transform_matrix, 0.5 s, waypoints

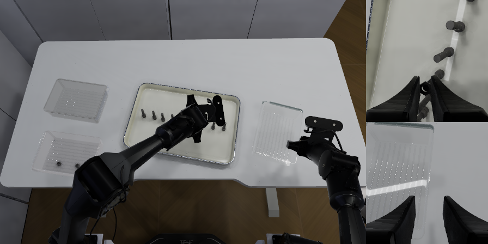R 279 -356 121, 56 -12 -82, -21 -98 0, 29. L 388 -34 67, 46 -6 -88, -88 -15 -45, 12. Camera -14 -14 869, 44 2 -90, 1 -100 -2
right matrix: 0.804 -0.207 0.557 0.279 -0.170 -0.978 -0.118 -0.356 0.570 0.000 -0.822 0.121; gripper: 0.029
left matrix: 0.107 -0.879 0.465 0.388 -0.987 -0.150 -0.056 -0.034 0.119 -0.453 -0.884 0.067; gripper: 0.012

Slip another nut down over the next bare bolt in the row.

right matrix: 0.804 -0.206 0.558 0.279 -0.169 -0.978 -0.118 -0.356 0.570 0.001 -0.822 0.121; gripper: 0.030
left matrix: 0.277 -0.846 0.456 0.392 -0.939 -0.338 -0.058 -0.031 0.203 -0.412 -0.888 0.067; gripper: 0.000
